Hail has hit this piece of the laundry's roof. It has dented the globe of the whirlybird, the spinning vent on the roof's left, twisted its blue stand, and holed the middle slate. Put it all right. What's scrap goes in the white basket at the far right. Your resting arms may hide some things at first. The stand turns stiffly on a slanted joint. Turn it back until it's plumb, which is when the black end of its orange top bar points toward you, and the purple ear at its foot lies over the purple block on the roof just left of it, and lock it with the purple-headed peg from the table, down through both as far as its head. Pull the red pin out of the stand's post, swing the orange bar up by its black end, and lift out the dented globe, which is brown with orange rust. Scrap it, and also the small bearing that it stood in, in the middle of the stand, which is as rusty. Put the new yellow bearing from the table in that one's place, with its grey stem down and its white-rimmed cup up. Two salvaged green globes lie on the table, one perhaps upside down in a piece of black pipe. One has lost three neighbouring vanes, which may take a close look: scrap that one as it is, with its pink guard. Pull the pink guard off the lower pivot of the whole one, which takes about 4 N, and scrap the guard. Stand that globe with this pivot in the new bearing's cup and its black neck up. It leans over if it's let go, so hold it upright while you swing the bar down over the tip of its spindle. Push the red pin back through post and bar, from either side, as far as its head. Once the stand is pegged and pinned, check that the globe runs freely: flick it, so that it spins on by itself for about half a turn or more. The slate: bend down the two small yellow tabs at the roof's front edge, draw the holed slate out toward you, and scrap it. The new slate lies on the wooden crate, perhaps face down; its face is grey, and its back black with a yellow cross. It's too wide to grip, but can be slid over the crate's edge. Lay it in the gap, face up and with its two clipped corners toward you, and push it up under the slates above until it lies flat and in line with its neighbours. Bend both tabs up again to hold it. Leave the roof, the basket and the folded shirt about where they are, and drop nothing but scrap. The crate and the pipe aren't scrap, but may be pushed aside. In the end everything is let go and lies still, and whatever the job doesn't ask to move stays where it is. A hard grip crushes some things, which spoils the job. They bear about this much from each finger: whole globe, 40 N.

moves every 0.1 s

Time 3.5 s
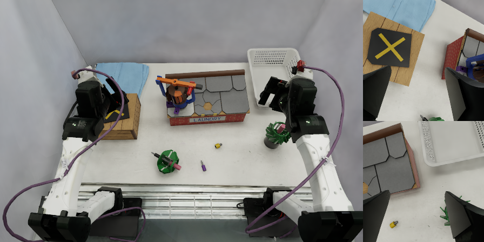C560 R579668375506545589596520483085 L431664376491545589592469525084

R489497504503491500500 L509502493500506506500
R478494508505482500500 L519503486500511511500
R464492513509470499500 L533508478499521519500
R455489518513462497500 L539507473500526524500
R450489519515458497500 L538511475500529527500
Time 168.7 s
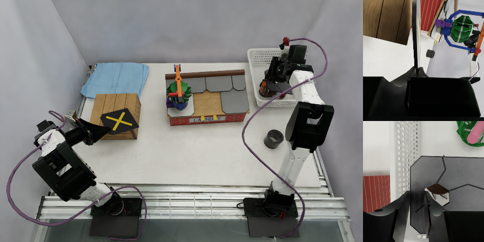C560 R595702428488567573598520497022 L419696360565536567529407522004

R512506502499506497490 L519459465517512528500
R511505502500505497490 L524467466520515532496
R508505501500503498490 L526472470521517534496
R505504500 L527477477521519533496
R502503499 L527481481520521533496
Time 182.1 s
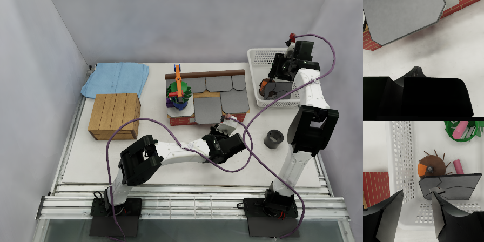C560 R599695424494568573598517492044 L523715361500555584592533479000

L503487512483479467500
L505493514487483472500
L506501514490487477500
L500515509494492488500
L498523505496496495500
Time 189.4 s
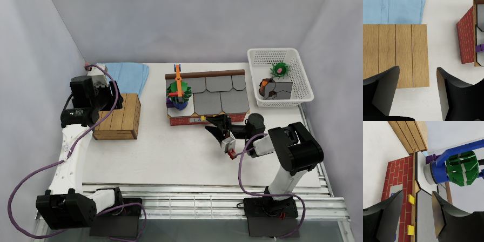C560 R518705367401504510500406534044 L428673381509554584599491495059

R487521516527494500500 L497523489497502499500
R492514524525497501500 L507520489496505498500
R495509523518498501500 L515517489495507497500
R497508523511498501500 L515517489495507497500
R498508516506498500500 L516518488494506496500
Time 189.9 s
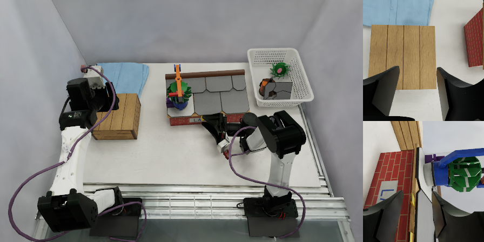C560 R515709374400502508499401512044 L424674381507552585600492497059

R499509511 L516518488494506496500
R500511505 L515517489494506496500
R500512503 L512513491495504497500
R500512504 L508509493496503498500
R500512504 L505506495497502499500
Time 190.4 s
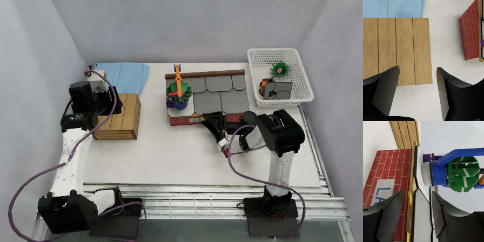C560 R515709375400501507499400509044 L427677379512555582599489493059

R500511504 L502503497
R500507503 L500502499
R500503501
hold
hold
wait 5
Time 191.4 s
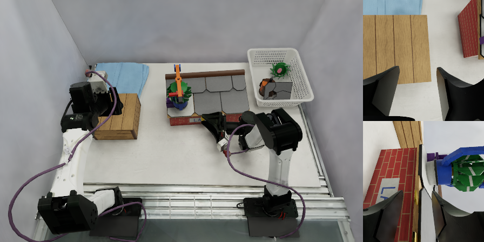C560 R515711375400502506499401510044 L428678378513556582599489492059

R500501501499501500460
R500501501499501500460
R500501501499501500469
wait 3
R500501500491500499498
R500503500482500499498
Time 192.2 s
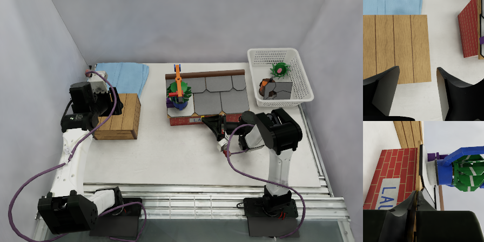C560 R515711375400502506499401510003 L428678378513556582599489492059

R500501500473500498498
R500500500466500498498
R500500500462500497498
R500500500462500497498
R500500500461500497498
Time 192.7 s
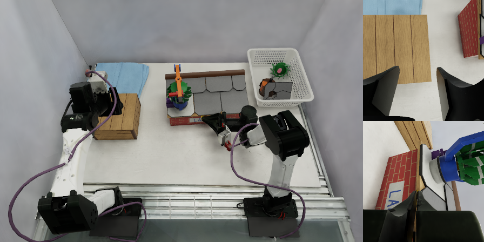C560 R515710376400505505497408540003 L428678378513556582599489492059

R500500500462500497498
R500500500462500497498
R500500501462501497498
R500500501462501496498
R500500501463501496498
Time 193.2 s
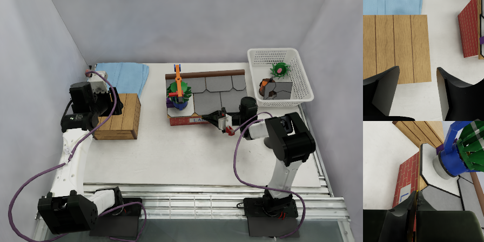C560 R515708377400507502496427568003 L428678378513556582599489492059

R500501501463501496498
R500501501464501496498
R500501501465501496498
R500501501466501496498
R500501501467501496498
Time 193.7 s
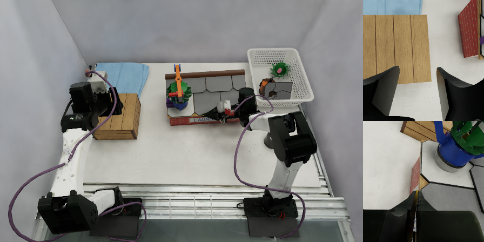C560 R515706379401510498494461592003 L428678378513556582599489492059

R500501503469501497498
R500500503475500498498
R500500503482500499498
R500500502489500499498
R500500501493500499498
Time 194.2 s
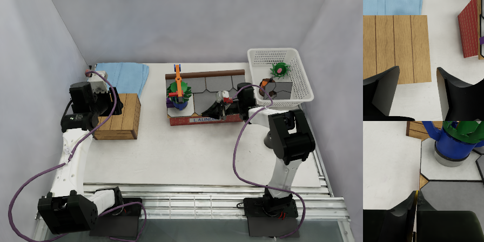C560 R514706381401511496494482598003 L428678378513556582599489492059

R500500501494501499498
R500500501495501499498
R500500501495501499498
R500500500498500500498
R499500499500500500498
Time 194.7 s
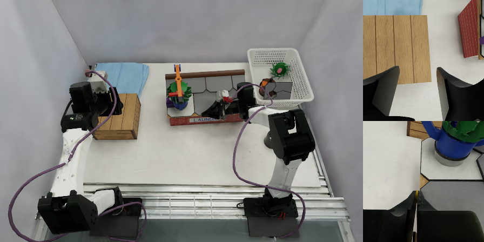C560 R514706381401512496494483598003 L428678378513556582599489492059

R500500499501500500538
R500500499501500500538
R499499499501500500531
hold
R499499498
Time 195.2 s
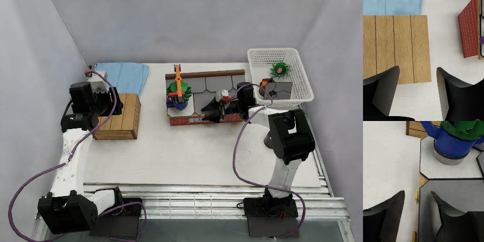C560 R515707381401512497495484599040 L428678378513556582599489492059

R499499498
R499499498
R500489496499499500500
R501479494496499500500
R501466493496500500500
R501453491497500500500
R500448493501499501500
R500450495503499501500
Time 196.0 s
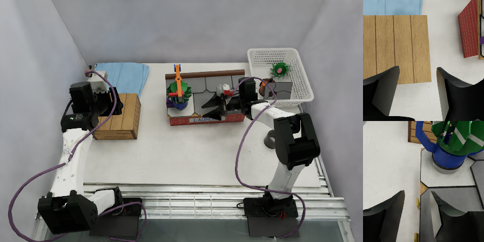C560 R515697380401512497495487599040 L428678378513556582599489492059

R500467496
R501483494
R501491494
R501490495
R500489496
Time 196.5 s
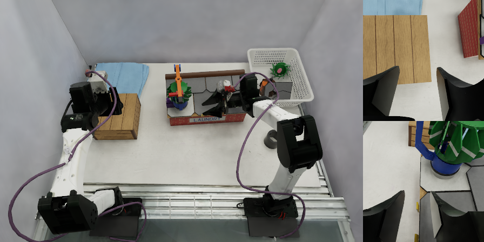C560 R515693380401513496495489599040 L428678378513556582599489492059

R500489497
R500489497503500501500
R500489498503500501500
R500493499
hold
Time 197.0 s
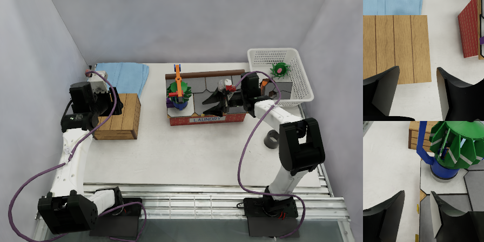C560 R515690379401512497495487599040 L428678378513556582599489492059

R499502501
R499503501
R499503501
R500503501
R500504500
